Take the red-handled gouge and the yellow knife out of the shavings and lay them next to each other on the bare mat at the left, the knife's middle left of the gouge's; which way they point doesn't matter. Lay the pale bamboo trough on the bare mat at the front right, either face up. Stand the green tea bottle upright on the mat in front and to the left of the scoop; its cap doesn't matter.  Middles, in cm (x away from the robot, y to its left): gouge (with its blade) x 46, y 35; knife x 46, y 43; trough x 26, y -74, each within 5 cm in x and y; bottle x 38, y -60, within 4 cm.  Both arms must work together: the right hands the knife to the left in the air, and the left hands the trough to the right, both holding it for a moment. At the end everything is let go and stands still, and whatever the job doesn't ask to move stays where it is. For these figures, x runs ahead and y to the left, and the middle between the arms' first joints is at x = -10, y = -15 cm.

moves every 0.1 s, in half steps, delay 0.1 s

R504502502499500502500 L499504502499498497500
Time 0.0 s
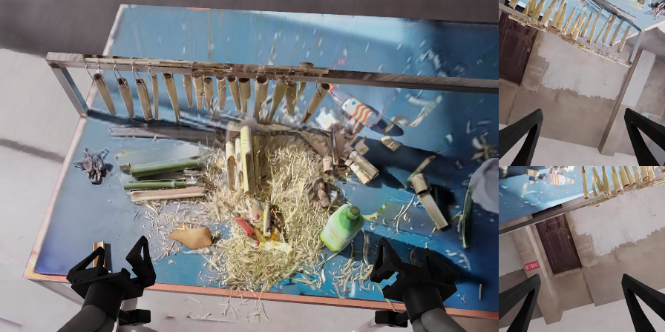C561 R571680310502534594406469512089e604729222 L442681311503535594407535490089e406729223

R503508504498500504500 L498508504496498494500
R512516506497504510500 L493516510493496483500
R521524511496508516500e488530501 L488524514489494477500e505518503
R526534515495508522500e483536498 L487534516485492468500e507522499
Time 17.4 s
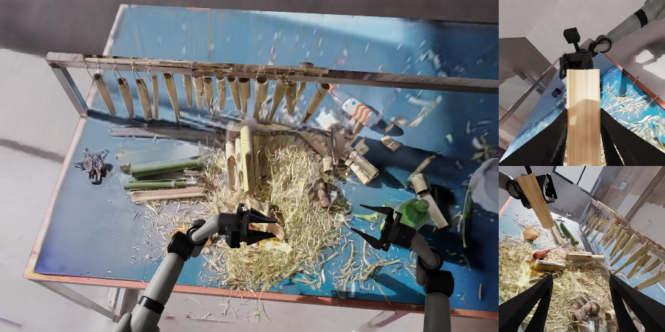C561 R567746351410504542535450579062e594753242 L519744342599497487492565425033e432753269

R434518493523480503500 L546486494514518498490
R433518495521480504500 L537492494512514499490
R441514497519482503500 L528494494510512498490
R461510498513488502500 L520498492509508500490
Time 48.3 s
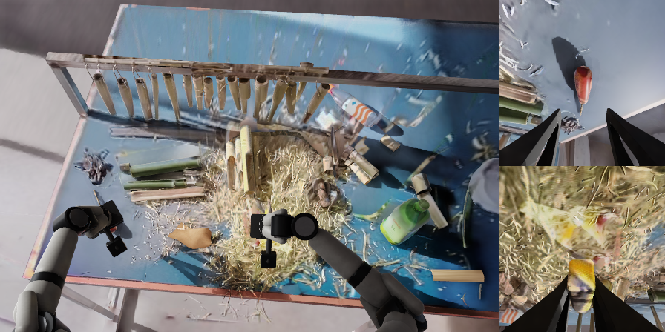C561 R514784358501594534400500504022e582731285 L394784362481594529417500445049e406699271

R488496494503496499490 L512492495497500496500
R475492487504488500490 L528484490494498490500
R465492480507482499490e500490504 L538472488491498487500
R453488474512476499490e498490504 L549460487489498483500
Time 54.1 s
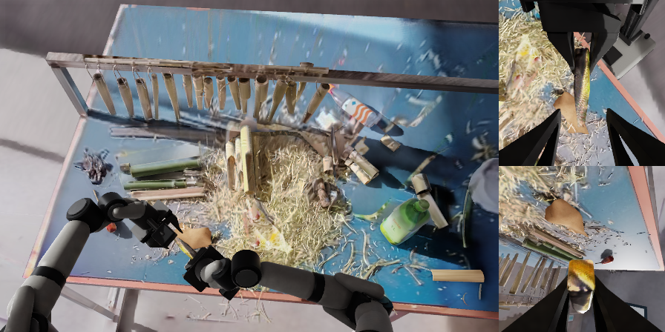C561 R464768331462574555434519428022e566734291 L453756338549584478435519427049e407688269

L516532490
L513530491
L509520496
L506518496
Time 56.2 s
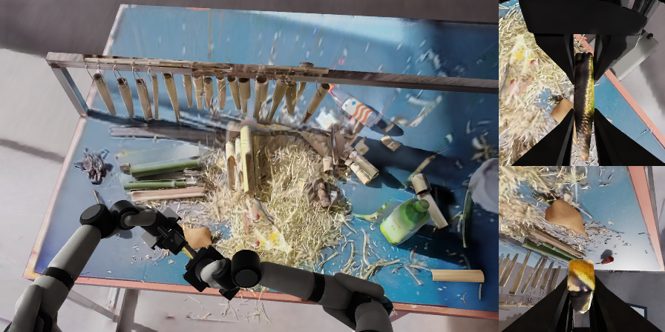C561 R464769331462575555434519428022e566734291 L457763336549584478435519427021e407691270

L501506498
L499506497
L499504497
L499504497
L499504497
L501504498
L501504498
L499504497
L499504497
L499504497
L499504497
R500500500500500500529 L499504497
R500500500500500500529 L499504497
R500500500500500500525
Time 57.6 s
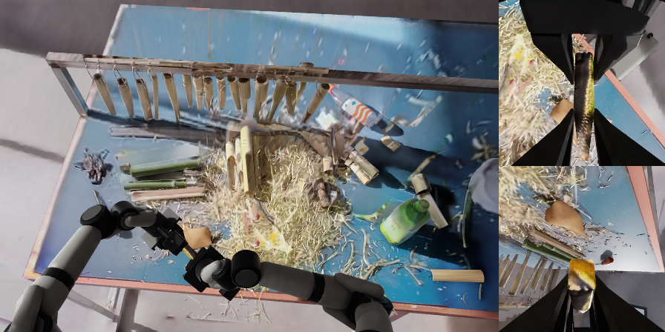C561 R464769331462575555434519428043e566734291 L457764335549584477434518427021e407691270

R500500500500500500507 L502494505
L501492507
L500496504
L500496504
L501494503
L503494504
R503496499 L500496504
R505492496 L500496504
R512480486 L500492504
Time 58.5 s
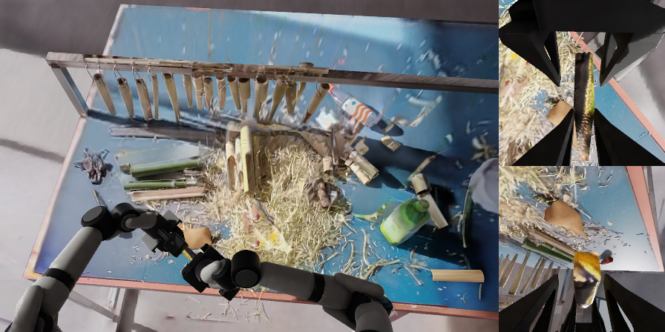C561 R463768330461575554434518427050e566734291 L457765335549584477434518427021e407691270

R520468483 L499490506
R527462482 L483480511500496500490
R531464482 L470466519501492498490
R528472485 L458474526501476494490
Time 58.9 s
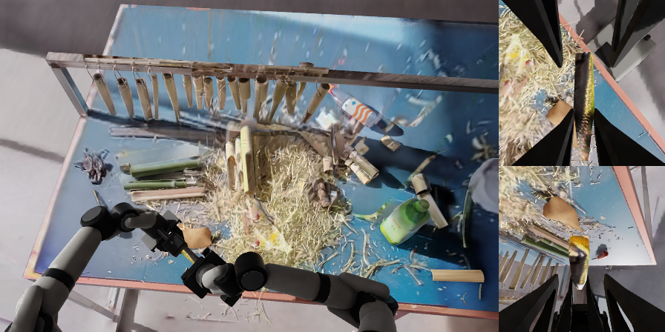C561 R466760324460575553435517426050e569731291 L456764336550584477436518426021e407691269

R522478491 L451490531503464490490
R517488497 L442506529502458492490
R513492502 L444512525500458491490
R511498505 L449510525500458491490
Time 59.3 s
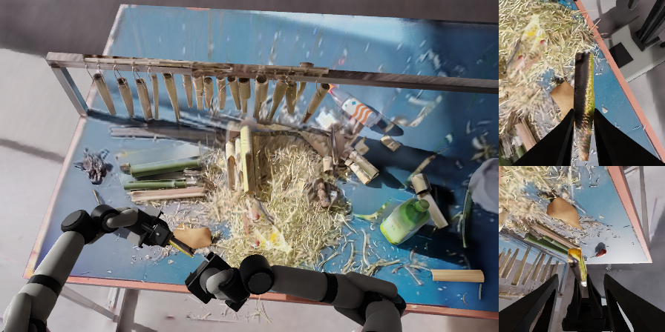C561 R468757322460575553435518426050e571729291 L446763342558581492457523413021e405689266

R508498506 L447510525500458491490
R505500507 L445512524500458491490
R505500507 L445512524500458491490
R506500505 L445512524500458491490
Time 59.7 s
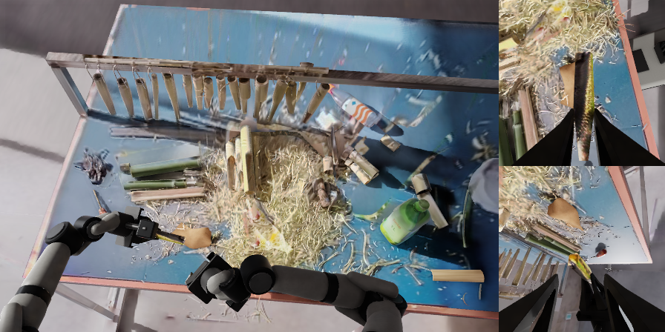C561 R468757322460575553435518426050e571729291 L436766346563577510485525404021e404689262

R505500507 L445512524500460491490e489510483
R505500507 L443510525500460491490e490510484
R505500507 L445512524501458489490
R505500507e508486502 L448514523501458489490
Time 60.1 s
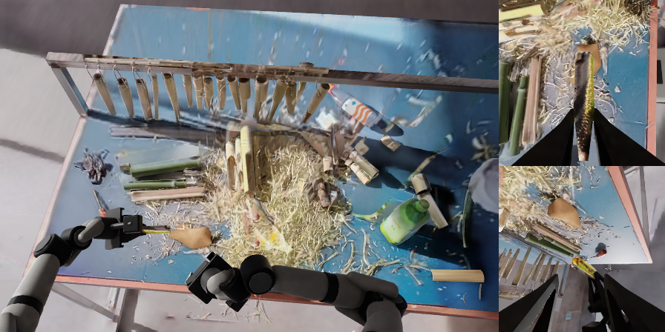C561 R468757322460575553435518426050e572728291 L426769351562573528513525404021e402691260

R505500507e508484502 L444510525500458491490
R505502503 L442512522500460491490
R505506498 L443512523500460491490
R505506498 L443512523500458491490
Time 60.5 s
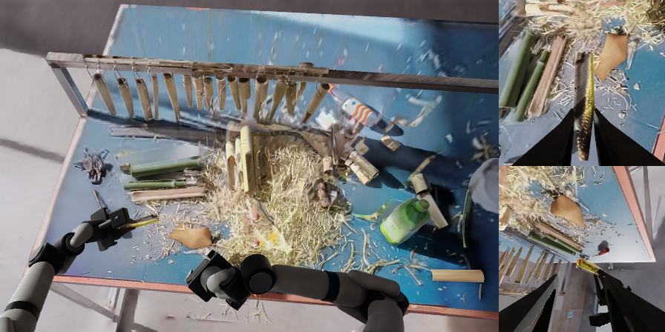C561 R469756323461574555434519427050e572727292 L416771356557569545541524412021e402692259

R504506500 L443510523500458491490
R503506499 L443510523500460491490
R503506499 L441512524500460491490
R503504499 L443512525502458492490
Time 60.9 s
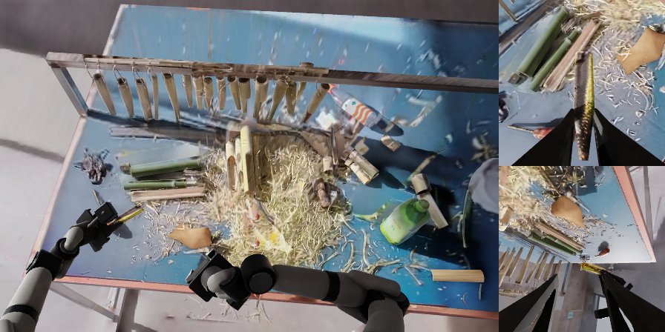C561 R469756323461574555434519427050e572727292 L404775360545567559565520427021e402693259

R504504497 L444510525503458490490
R503504499e506486501 L451508529503460490490
R503506499e508484502 L447508529503460490490
R504504500 L447504529503460490490e496526503
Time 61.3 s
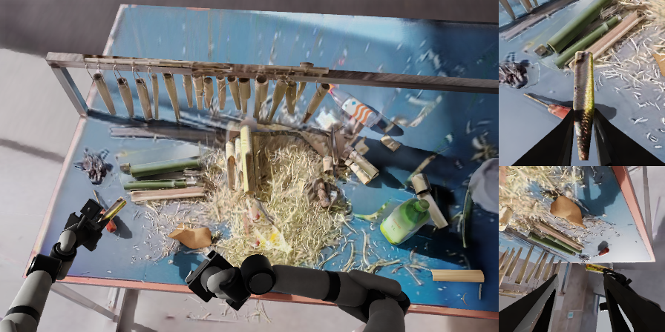C561 R469756322460574555434519427050e572726292 L394778364530564571584517449021e402697260

R505506503 L445506528503460490490e496528503
R504508502 L451514522501460489490
R504508502 L448518518498460490490
R504506500 L449510525501460489490
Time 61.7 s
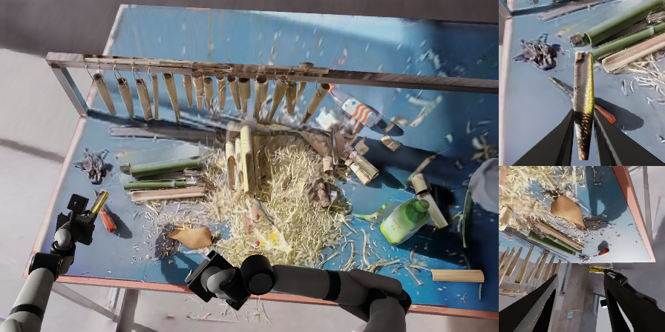C561 R469756323461574555434519427050e573725292 L383782368513563576596511474021e402702262

R503506499 L451504531504460488490
R503506499 L449504530505460491490
R503506499 L450506528503460490490
R503506499e506486501 L453512526503462490490
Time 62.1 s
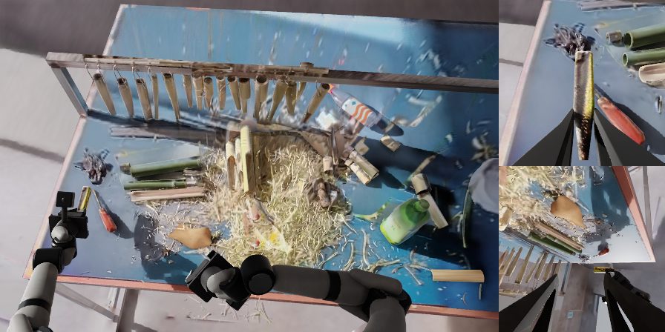C561 R469756323461574555434519427050e573725292 L372784373494562578600506502021e404708267

R504506500e506486501 L457516523503464490490
R505504503 L469526520503472490490
R504504505 L480538517504480493490
R503502504 L492550512503490495490e528552525
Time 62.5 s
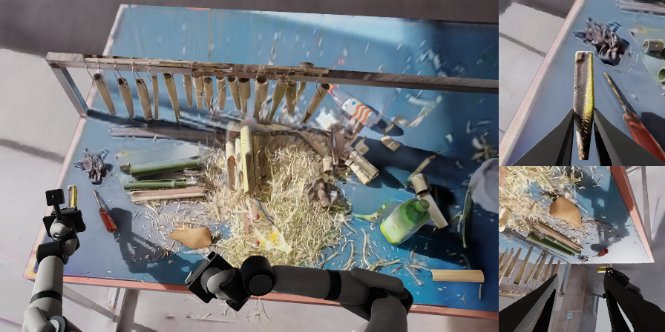C561 R469757322461574554434519427050e573723293 L364789376481562576597502522021e409716273

R503502504 L500556509e530552524
R503502504 L504554500
R503502504 L505544498
R503502504 L504516506
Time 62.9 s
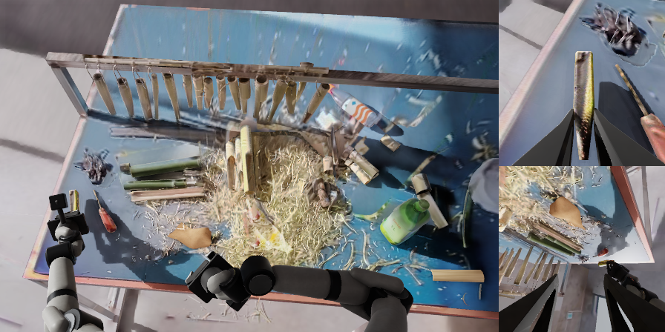C561 R469757322461574554434519427050e573723293 L364801375481563575597501524021e414723277

Re505486503 L501498512
Re505486503 L501496507
R504502500 L502496505
R503504499 L500494504503498499526
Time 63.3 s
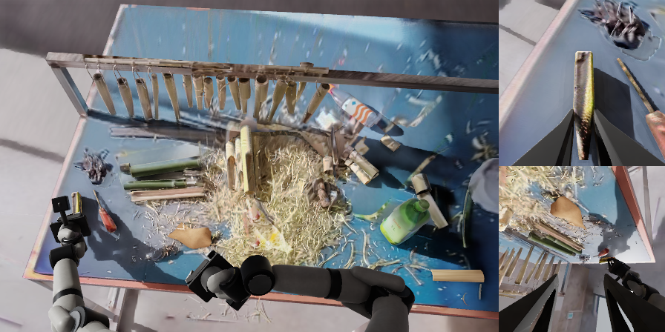C561 R469757323461574555434519427050e574722293 L364801376480562576597501524021e415724278

L499492506503498499526
L499492506503500499523
L500494504503500499505
L500494504
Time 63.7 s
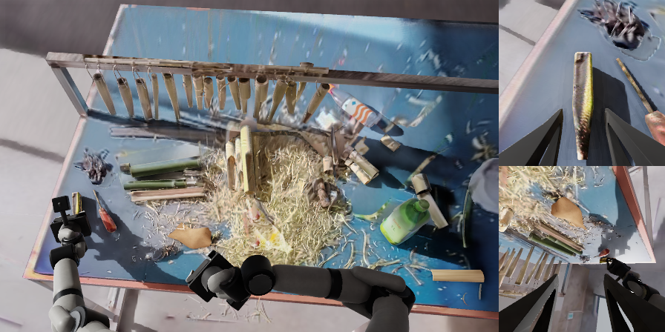C561 R469757323461574555434519427050e574722293 L364801376481562576597501524045e415724278

L498494504
L498494504
L498492504
L497492505
L501488503
L500482500
L502468496
L492456485
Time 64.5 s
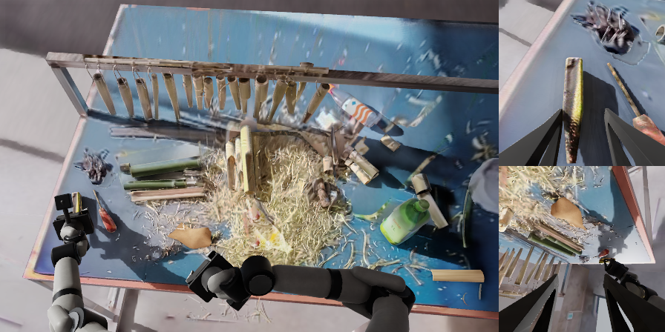C561 R469757323461574555434519427050e574722293 L367798378482561577597499523045e413722276

L491450478
L491450478
L491460482
Re504486502 L492468485
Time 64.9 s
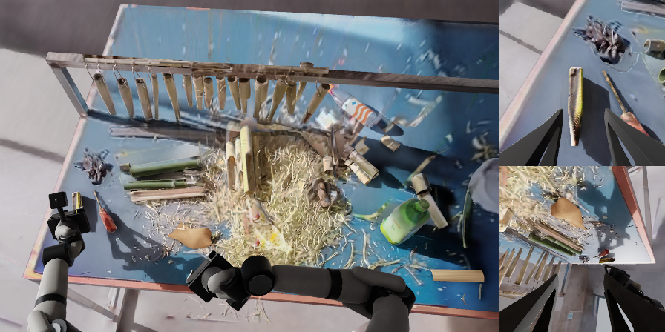C561 R469757323461574555434519427050e574721293 L366789375481560578597500523045e407716270

Re504484502 L497476485
R502498505 L499478488
R502498505 L497480492
L496482494
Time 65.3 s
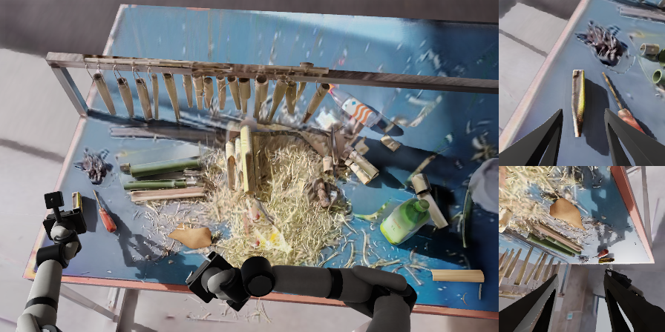C561 R469757322461575554434519427050e574720293 L366785372481561577597500523045e404711267

L498484495
L498486495
L497484496
L497484496
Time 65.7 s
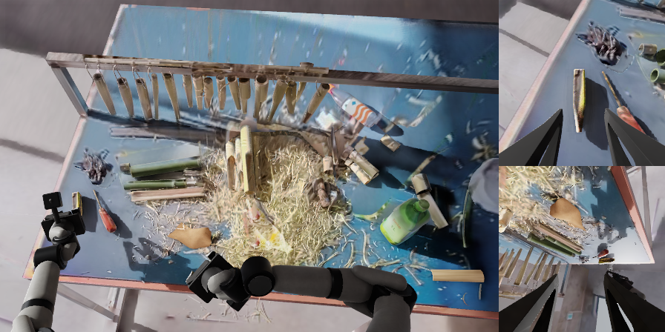C561 R469757322461575554434519427050e574720293 L367783371481561577597500524045e403709265

L497488496
Re502488501 L498492499
Re502490501 L499494502
L499496502
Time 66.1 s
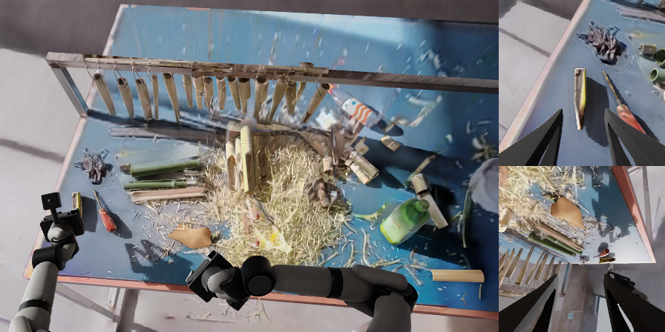C561 R469757323461574555434519427050e574719294 L366782370481561577597500524045e403708264

L499496502
L499496502
L499496502
L499496502
L499496502
L501496503
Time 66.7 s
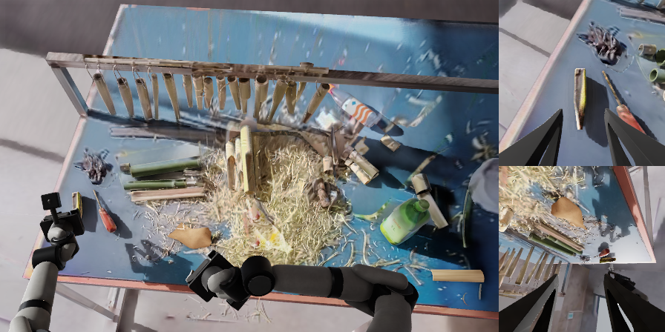C561 R469757323461574555434519427050e574718294 L366782370481561577597500524045e403708265

hold
hold
hold
hold
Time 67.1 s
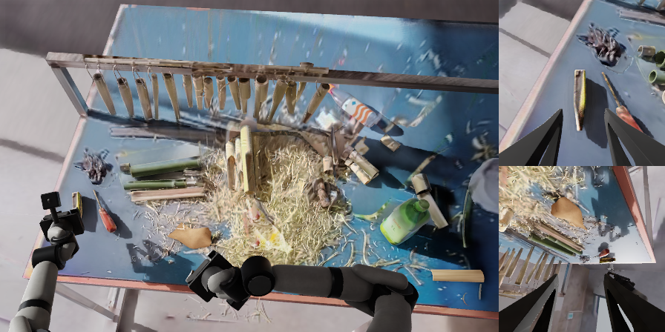C561 R469757323461574555434519427050e574718294 L366782371481561577597500524045e403708265

hold
hold
hold
hold
